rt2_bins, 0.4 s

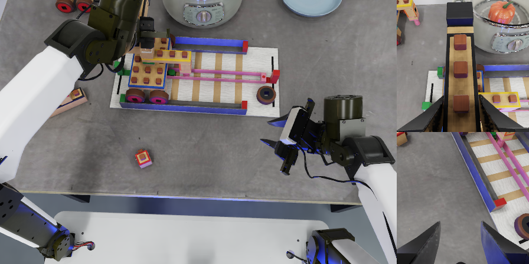R 251 -172 133, 35 65 -68, 92 -39 10, 39. L 439 127 240, 71 -2 -71, -2 -100 0, 31. Camera -2 -28 795, 35 2 -94, 3 -100 -1

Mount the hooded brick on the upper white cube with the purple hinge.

0 128 128 128 128 128 128 141 128 127 125 128 128 129 255
